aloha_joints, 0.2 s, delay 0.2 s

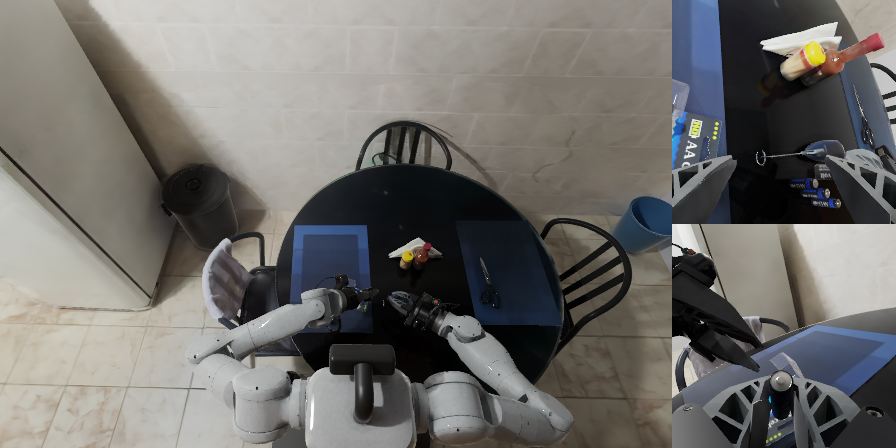R joints -99 -30 64 -101 60 -13 34, 386 -136 123, 53 84 -12, 80 -55 -24, 13. L joints 53 -47 -25 -118 -115 11 42, 398 -54 125, 46 -64 -62, -13 -74 66, 62. Camera -139 45 1331, 56 1 -83, 2 -100 0
[0.922, -0.818, -0.437, -2.056, -2.007, 0.200, 0.732, 0.79, -1.725, -0.517, 1.123, -1.759, 1.043, -0.234, 0.597, 0.17]

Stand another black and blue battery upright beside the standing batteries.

[0.835, -0.882, -0.346, -2.017, -1.904, 0.267, 0.979, 0.80, -1.863, -0.318, 1.235, -1.789, 1.041, -0.214, 0.571, 0.10]
